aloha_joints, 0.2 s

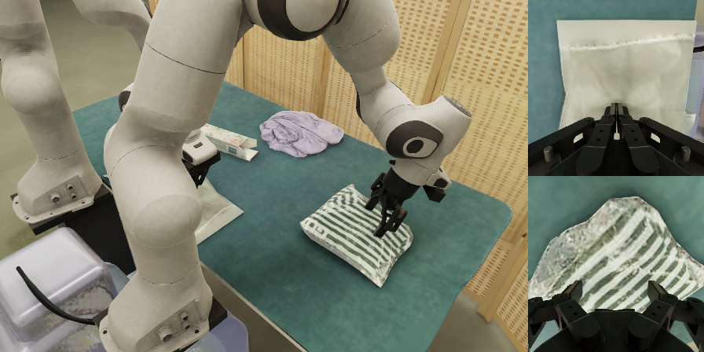R joints -17 25 -4 -123 12 130 -32, 463 -404 49, -24 23 -94, -69 -73 0, 85. L joints -18 4 -32 -166 15 169 -23, 201 -20 43, 1 1 -100, -100 -6 -1, 1. Camera -196 -708 721, 54 56 -62, 72 -69 0
[-0.318, 0.063, -0.555, -2.900, 0.269, 2.945, -0.408, 0.02, -0.296, 0.442, -0.073, -2.147, 0.206, 2.264, -0.552, 1.00]

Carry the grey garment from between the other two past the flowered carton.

[-0.322, 0.094, -0.545, -2.891, 0.291, 2.962, -0.424, 0.00, -0.317, 0.546, -0.073, -2.018, 0.196, 2.222, -0.586, 1.00]
